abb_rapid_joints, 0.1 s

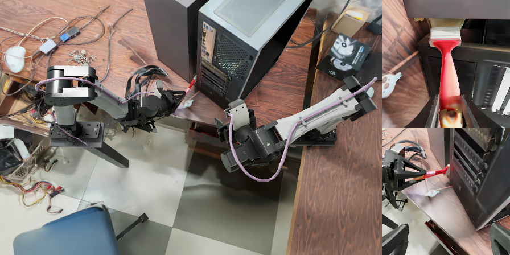R joints 115 100 82 -68 59 86, -5 -117 222, 77 39 -51, 45 -89 0, 74. L joints -84 112 37 53 -30 -102, 132 41 84, 59 -74 -32, 20 -25 95, 19. Camera -287 -6 979, 30 1 -95, 1 -100 -1
T_ROB_R: MoveAbsJ [114.8,99.7,81.9,-68.4,59.4,85.6], vmax, fine, tool0;
T_ROB_R: g_MoveTo 74.2;
T_ROB_L: MoveAbsJ [-83.8,111.5,37.3,52.8,-30.2,-101.6], vmax, fine, tool0;
T_ROB_L: g_MoveTo 18.9;

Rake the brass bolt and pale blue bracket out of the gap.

T_ROB_R: g_MoveTo 75.2;
T_ROB_L: MoveAbsJ [-83.7,112.2,38.0,53.5,-30.8,-101.7], vmax, fine, tool0;
T_ROB_L: g_MoveTo 0.0;
